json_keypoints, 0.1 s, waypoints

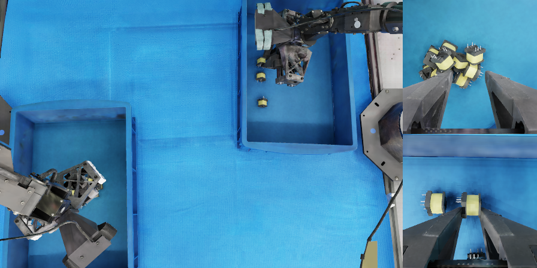R 169 -168 34, 1 41 -91, 100 -1 1, 15. L -142 220 79, -1 -2 -100, -67 74 -1, 29. Camera -163 9 802, 21 -4 -98, 0 -100 4
{"right": {"points": [167.2, -217.4, 143.0, 151.3, -167.5, 33.7, 185.9, -167.8, 34.0]}, "left": {"points": [-141.1, 221.7, 199.1, -158.5, 237.9, 78.9, -125.4, 201.3, 79.3]}}

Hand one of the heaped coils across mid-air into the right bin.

{"right": {"points": [167.1, -218.2, 136.6, 158.0, -169.5, 26.9, 178.0, -169.7, 27.0]}, "left": {"points": [-143.2, 227.0, 192.1, -160.3, 245.9, 72.2, -126.7, 208.4, 72.0]}}
